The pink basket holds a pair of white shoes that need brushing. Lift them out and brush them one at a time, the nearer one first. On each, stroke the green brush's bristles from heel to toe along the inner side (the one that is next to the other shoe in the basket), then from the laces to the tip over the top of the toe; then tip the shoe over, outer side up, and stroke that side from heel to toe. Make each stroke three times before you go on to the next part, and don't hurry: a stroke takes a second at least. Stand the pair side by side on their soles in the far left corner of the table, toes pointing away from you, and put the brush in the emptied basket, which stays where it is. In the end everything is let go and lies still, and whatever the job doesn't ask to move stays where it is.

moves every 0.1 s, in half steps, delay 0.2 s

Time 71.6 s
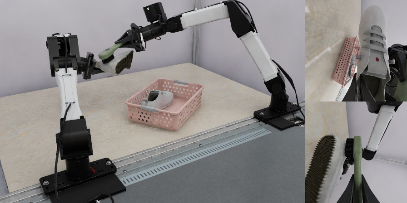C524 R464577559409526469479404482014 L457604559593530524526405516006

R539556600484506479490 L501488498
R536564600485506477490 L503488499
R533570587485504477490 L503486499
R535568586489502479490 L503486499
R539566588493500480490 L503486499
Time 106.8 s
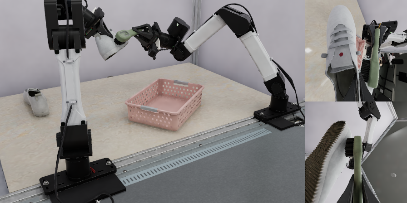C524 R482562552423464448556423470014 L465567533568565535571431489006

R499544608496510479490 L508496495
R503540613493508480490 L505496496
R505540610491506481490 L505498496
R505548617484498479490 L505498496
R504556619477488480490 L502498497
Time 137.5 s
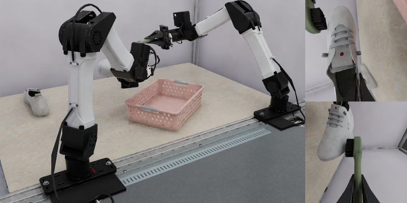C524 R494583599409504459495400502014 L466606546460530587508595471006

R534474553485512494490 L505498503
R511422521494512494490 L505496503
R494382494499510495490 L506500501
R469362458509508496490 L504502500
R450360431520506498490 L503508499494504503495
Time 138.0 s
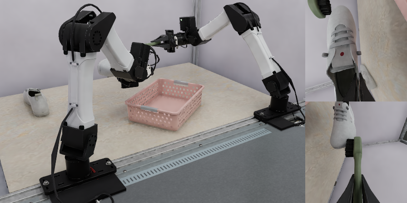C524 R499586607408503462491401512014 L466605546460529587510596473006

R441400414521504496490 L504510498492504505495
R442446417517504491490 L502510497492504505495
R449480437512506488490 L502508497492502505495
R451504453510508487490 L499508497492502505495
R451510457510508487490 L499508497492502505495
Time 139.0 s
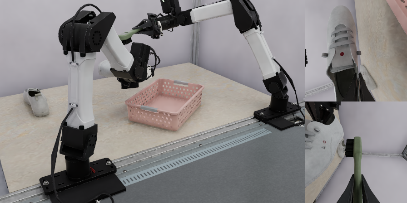C524 R479568578411514456488401495014 L467606546462531587508595470006

R454522459509504485490 L501494503
R452518455510502487490 L501496503
R453518458510504487490 L501496503
R445518451512502488490
R445540456512502491490
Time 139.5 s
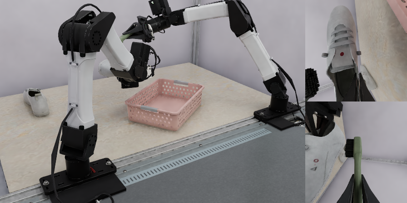C524 R470570566414520454483402489014 L467606546462531587508595470006

R447560457511500493490
R456570472510500494490
R485552521507506500490
R512524563505510508490
R519514562504512505490
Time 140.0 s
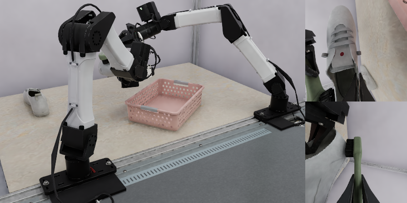C524 R462577555417525451480403483014 L467606546462531587509595470006

R536506577501514505490 L499496502
R549498594500516507490 L493492500505494503495
R559496605499518509490 L489492498505494503495
R566506613500518504490 L489492498506492501495
R565518610503518499490 L489494498504492500495
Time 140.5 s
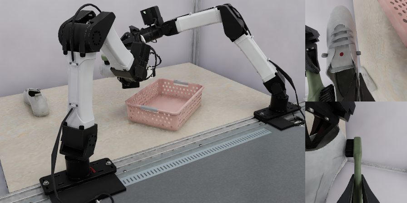C524 R465578560416519449488402483014 L468607546465533588508594468006

R561528597505516496490 L492496498504494500495
R562526592502516492490 L496498500
R565524594500516488490
R563524593497518485490
R564526600490520489490
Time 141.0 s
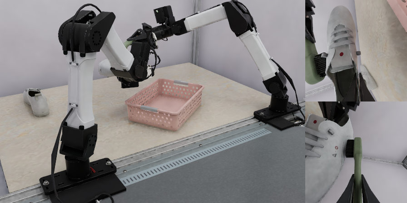C524 R476577575413514453493402483015 L467606546462531587508595470006

R564526600482522492490
R557524596479520497490 L503504499
R552542596473520495490
R551556595469520493490
R542568585467518492490 L503504499
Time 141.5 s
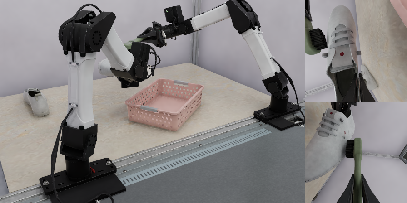C524 R486578588411511456494401489015 L466605546461530587507595470006

R543580581466516491490 L503504499
R544590579464514490490 L504506500
R548594577465514489490 L504506500
R542538567474514489490 L506502501
R534478553483514493490 L505500503
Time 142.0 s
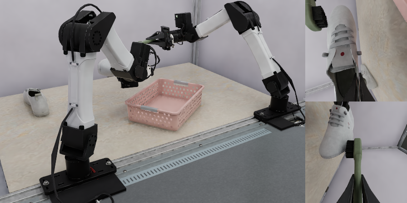C524 R494583600409503459495400503015 L466605546460530587508595471006

R511424521492512493490 L505498503
R493386491499510495490 L504504500
R468366456509506496490 L504506500
R451362429518506497490 L504512498491504504495
R441400414519504495490 L502516497490504506495
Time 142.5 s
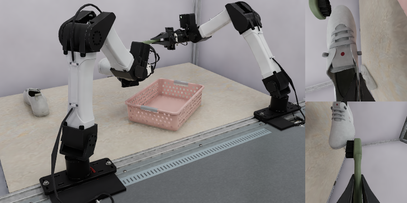C524 R498582607407504463491401511014 L466604547461527588511596475006

R441444419517504491490 L502514497490504506495
R449478437513506489490 L502514497491504504495
R451502453510508487490 L500512496492502505495
R451514457510508487490 L499506497495502504495
R448524458509506485490
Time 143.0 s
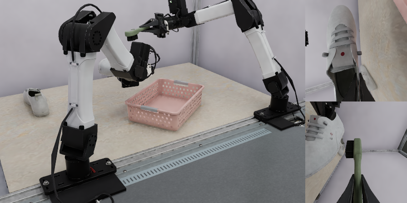C524 R486567588410509457491400500014 L467605547462529588510596473006

R456526469506506485490
R451530464506504485490
R451534462507504483490
R445530451510504483490
R454522459509504485490
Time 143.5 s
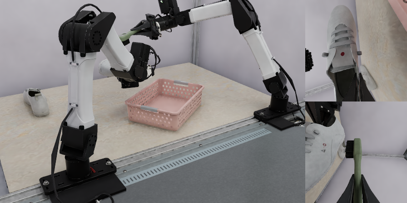C524 R477569576412516456485401494014 L467606546462530587508595471006

R455518455510504487490
R453518458510504487490
R444516453512502488490
R444540458512502491490
R447562457511500493490
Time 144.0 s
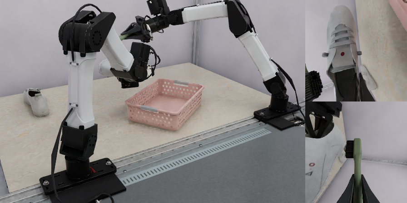C524 R468570564414522454482402488014 L467606546462530587508595471006

R457572470510500494490
R486554520507506500490
R513526561506510506490
R519514562503510506490 L499494502
R537506580501512505490 L499494502
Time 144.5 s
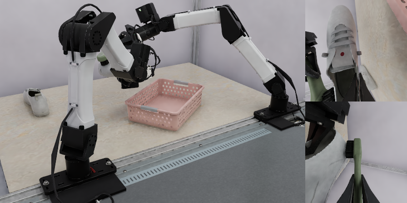C524 R461578555417525450482403483014 L467606546462531587509595470006

R550498597500516507490 L493492500503494502495
R559496605499518509490 L491490499503492502495
R566506613501520505490 L489490498504492500495
R564516608504518500490 L489490498504492500495
R562524595505516496490 L493492500503494499495
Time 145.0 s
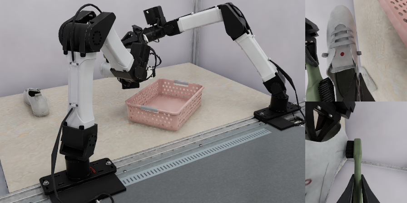C524 R468578563415517450489402484015 L468607546464532588508595469006

R563522590502516492490 L497492501
R564520591500516488490 L501492503
R563520590498516487490 L502492504
R564516596489518491490 L504492505
R564514596481518496490 L506492506505502496495
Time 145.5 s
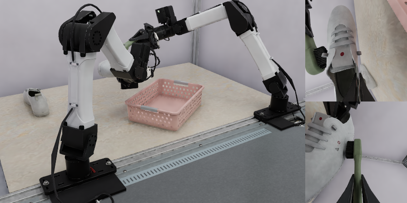C524 R479578580412515455491402483015 L466607545460531586507595469006

R557512592479520499490 L506492506505502496495
R553530592473520498490 L506492506505502496495
R548546589470520496490 L506492506505502496495
R544554579468516495490 L506492506
R545566578468514495490 L507494504
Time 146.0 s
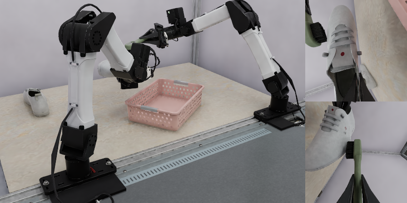C524 R488580592410510458492401493014 L466606546460531586507595469006

R547578574466512494490 L505496503
R549584571467510492490 L505498503
R541530557476510493490 L505498503
R533474543485508494490 L505498503
R513422513494506494490 L505498503
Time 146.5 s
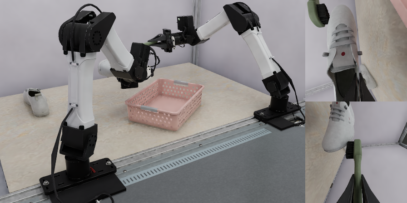C524 R496587605408503462494400507014 L466606546461530587508595470006

R500384488499504495490 L503502499
R497388485 L503506499
R502408489504506500490 L500512496494502503495
R500446496503506499490 L501520494490502506495
R501480503498506496490 L500520493490502506495
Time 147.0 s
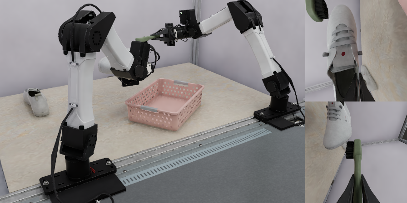C524 R498578607407504463492401510014 L467603547461527588511596475006

R500486507498508496490 L500520493490502506495
R499484509499508497490 L500518496491502504495
R500482507500506500490 L500516496494502503495
R500478504 L500510496495502501495
R501476503 L501508498
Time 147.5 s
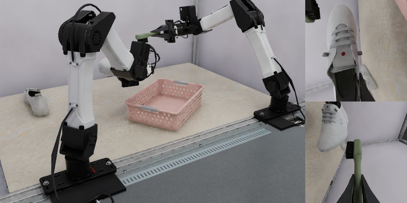C524 R498576606407505464490401512014 L466604547461529588510596473006

R502478501 L499506497
R503484499
R501492498
hold
R500504500
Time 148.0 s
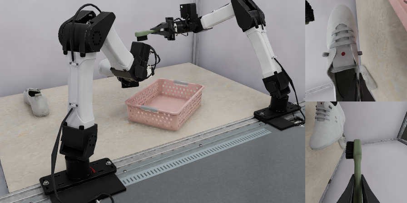C524 R498573607406505466491401510014 L467605546462531587509595471006

R500504500
R500504500
R500504500
R500504500
R500504500
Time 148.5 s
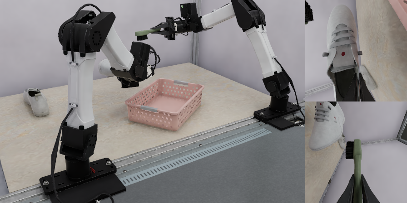C524 R498573607406504466491401511014 L467605546462531587509595471006

R500504500
R500504500
R500504500
R500504500
R500506500
R500506500
R500506500
R503528483493500489490 L472494497503492488495
R509548466484502479490 L446486494504486474495
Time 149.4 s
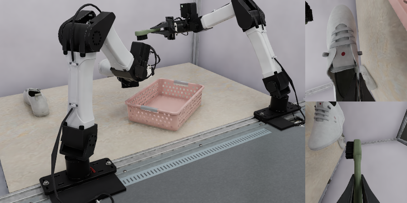C524 R498572607406504466492401510014 L467605546462531587509595471006

R513562450477504468490 L423484492505480461495
R515560439475504464490 L415486491502476453495
R516548437475506464490 L421496493499476451495
R517544440475506464490 L429504495497478450495
R518548441474506461490 L431500499497478450495
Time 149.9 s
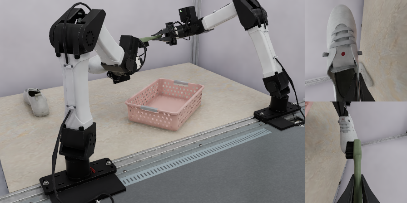C524 R499580600407512466480404520014 L455601545458533585529593478006

R519550439472506460490 L428486504500478449495
R520554438470506461490 L425476505503478451495
R521552433470506461490 L425474502503478451495
R521550433470506461490 L424482499502478453495
R521546433471506462490 L425486497501478452495
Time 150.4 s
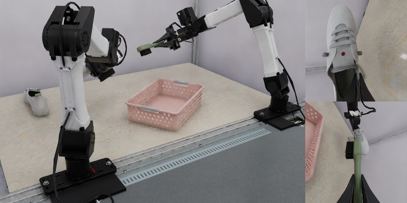C524 R501586590409525465464413533014 L439602543456546577557581484006

R523546434471506462490 L427492498500478453495
R524546435471506462490 L427494498498478452495
R524546435473504463490 L427502501495478453495
R524546435473504463490 L428514504493478452495
R525546434473504463490 L426520503492478451495
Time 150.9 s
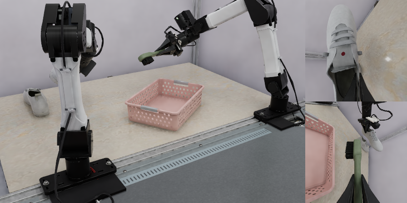C524 R503592578414536463450426545014 L422600540457558569578562497006

R526546432473504463490 L428526499492480451495
R526546432473504463490 L429520495492480451495
R528544433473506463490 L428510497495480450495
R528542433473506463490 L427504498496478451495
R528542433473506463490 L428506497497478450495
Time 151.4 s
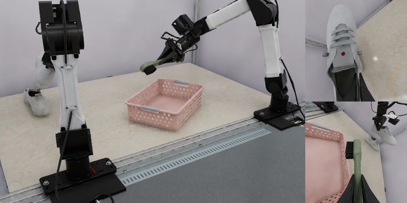C524 R504598567421546459439443555014 L406600538462569561591539512006

R527540435473504463490 L431512494496478449495
R528542433473504463490 L433514491494480448495
R528546433471504462490 L433514491495480446495
R529550431471504462490 L434514489493480445495
R528552433471504462490 L437514488495480446495
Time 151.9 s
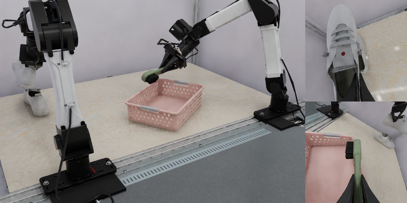C524 R506604556429553454431463562014 L388598537469577556594515531006

R526556436472504460490 L439514489496480449495
R522566443476502465490 L442518496500484456495
R519578448478502466490 L442520503504486463495
R514586460483500474490 L456542511505492473495
R507586472488500481490 L467560517504496481495
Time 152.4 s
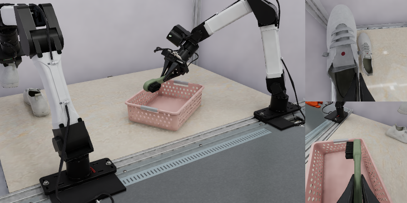C524 R508610545437558448428482567014 L371596536478582553588493547006

R505580484494498490490 L488576521503502488495
R503574490496498495490 L495580525506504494495
R505576491 L505594524504506493495
R508580491498498496490 L510600522503506495495
R505574491 L515592523503508495495
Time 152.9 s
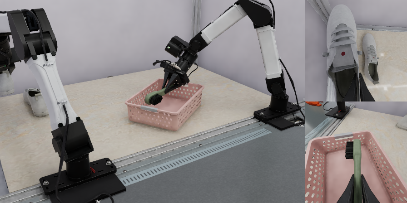C524 R509621542441560446427490568014 L365605537480583553584487552006

R504562493 L516584524502508497495
R502546492 L514564520500508496495
R505540491 L516558521500508496495
R505538491498496496490 L519558518499508495495
R508540491498496496490 L522560513495508492495
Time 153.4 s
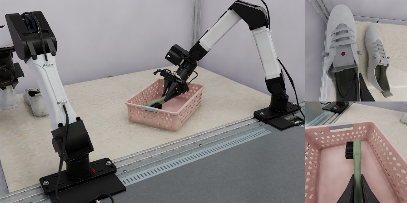C524 R509629542440559446428489568014 L366618536481583552584486553006

R508538491498496496490 L523560509493508491495
R508534491 L521556508492508493495
R508530491498494496490 L519550507494508494495
R508530491499494497490 L519550507494508494495
R507530492499494497490 L519550507494508494495
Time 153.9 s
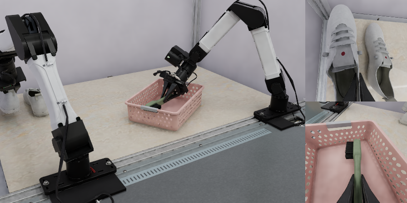C524 R508630542439559446428488568014 L367622537482584552584486552006

R505528491 L518548506494508494495
R508534491499494497490 L518550506492508493495
R508538491498494496490 L519552504492508493495
R511538490498494496490 L519550504492508493495
R511536490498494496490 L519546504494508494495
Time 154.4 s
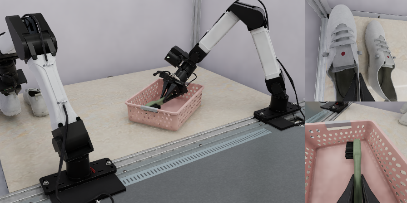C524 R507630542439558446428487568014 L367624537482584552584486552006

R512530488498494496490 L518542506494508494495
R513530489498494496490 L517538507494508494495
R513530489497494494490 L517536507494508494495
R513530489497494494490 L517536507494508494495
R513526489497496494490 L515532506496506495495
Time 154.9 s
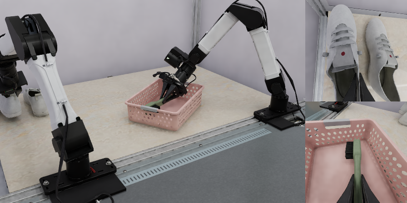C524 R507631542439558447428486568014 L368626537483584551584485552006

R511516490498496496490 L510516503497506498495
R507506492 L505500503
R501500494 L502494501
R503500495 L502494501
R503500495 L502494501
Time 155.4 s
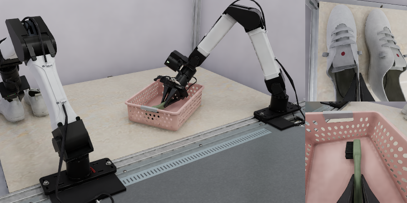C524 R508635542441559446426488567014 L370631537486586549585485551006

R502500497 L502496501
L502494501
L502494501
L500496500
L500496500
L500496500
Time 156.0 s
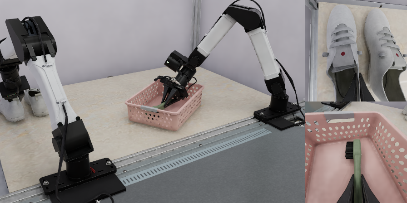C524 R508635541441559445426488566014 L370631537486586549585485550006

L499496502
L499494502
L497494501
L497494501
L496494502
L496494502
L496494502
L499498502
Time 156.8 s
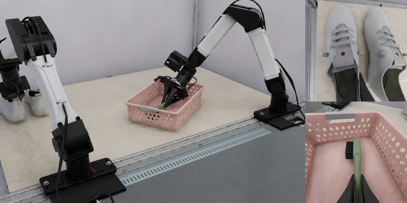C524 R509635541441559445426488566014 L370631537487586549585485550006

hold
hold
hold
R500498500500500500526 L500500500500500500517
R500498500500500500526 L501500498500500500517
R500498500500500500523 L500500500500500500515
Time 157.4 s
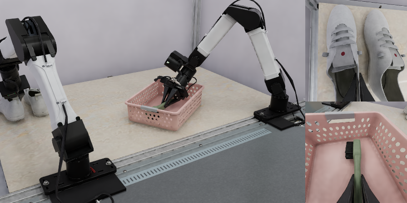C524 R509635541441559445426488566015 L370630537486586549585485550006

L503504495
L504506493
L504506493
L504506493
L504506493
R499456502 L511482486
R499412502 L516458477
R508380502501500498500 L524438463496500495500
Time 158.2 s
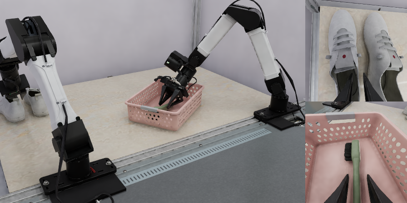C524 R509635541442559444426489566038 L369630538486585550586485550022

R509350505502500501500 L529430455494500494500
R518350508 L534434446494500494500
R532368512499498497500 L539442442492502493500
R544386524500500500500 L545442427494500494500
R550388541501502505500 L550442411494500494500
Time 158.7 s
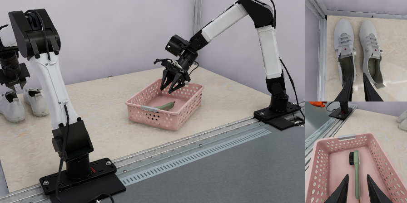C524 R511616540443560443425491566038 L373616534485584552586486549022

R539416537503502506500 L538468425492498493500
R523438520502500508500 L519490448492498493500
R509462505503496506500 L507520472491498492500
R503476502501498505500 L506542478488498488500
R501474503503498506500 L504542481490498489500
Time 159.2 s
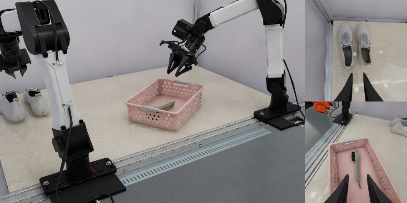C524 R517603545443560444426492567038 L379601525483583554587486548022

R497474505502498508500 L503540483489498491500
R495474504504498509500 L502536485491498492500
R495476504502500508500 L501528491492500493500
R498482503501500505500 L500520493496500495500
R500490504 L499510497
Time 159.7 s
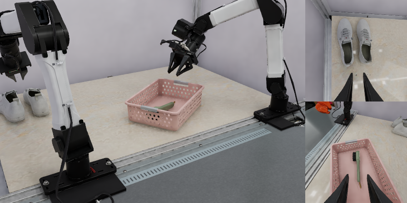C524 R517602545443560443425491566038 L380604523485585551586485549022

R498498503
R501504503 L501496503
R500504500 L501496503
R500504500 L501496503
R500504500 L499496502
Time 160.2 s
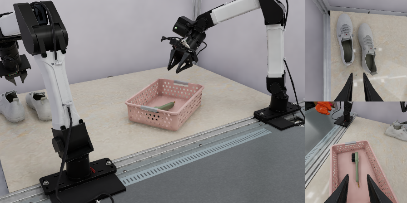C524 R517599545442559444425489566038 L380606522487586549586484549022

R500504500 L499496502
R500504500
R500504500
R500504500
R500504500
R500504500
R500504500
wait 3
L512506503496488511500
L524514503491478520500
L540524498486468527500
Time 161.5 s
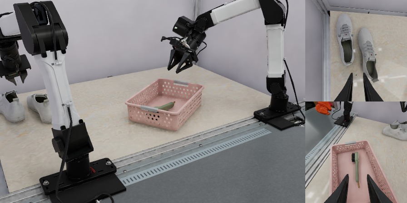C524 R517599545442559444425489566038 L379607522487586549586485550022

L547514500486466531500
L526498499492468530500
L511494497496470526500
L503494495498474522500
L509498493497480517500
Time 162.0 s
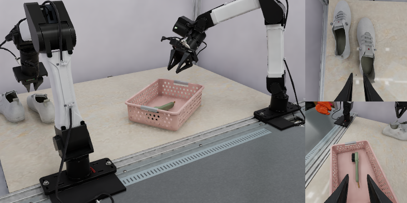C524 R517599545442559444425489566038 L390614523475589539582498558022

L509494496498484515500
L512490500501488514500
L510492499501488514500
L511492497499488513500
L510490499499488513500
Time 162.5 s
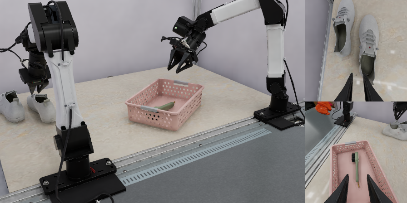C524 R517599545442559444425489566039 L393616522468588534577504563022

L507490500500490512500
L502490497501490510500
L499490495501490510500
L496488495502492508500
L497488498502492508500
